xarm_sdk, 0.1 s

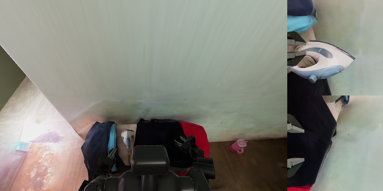R 349 -253 153, 74 47 -49, 54 -84 0, 53. L 265 231 155, 91 -34 -24, -36 -93 -3, 14. Camera -64 31 1183, 64 -1 -77, 0 -100 1
right.set_servo_cartesian([348.9, -253.4, 152.9, 179.7, -60.9, 32.6])
right.set_gripper_position(422)
left.set_servo_cartesian([265.3, 231.1, 154.7, -173.0, -76.1, -28.0])
left.set_gripper_position(108)

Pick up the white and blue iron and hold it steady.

right.set_servo_cartesian([345.4, -226.7, 145.6, 181.5, -62.9, 36.4])
right.set_gripper_position(416)
left.set_servo_cartesian([270.1, 233.5, 152.8, -169.6, -76.8, -35.1])
left.set_gripper_position(0)
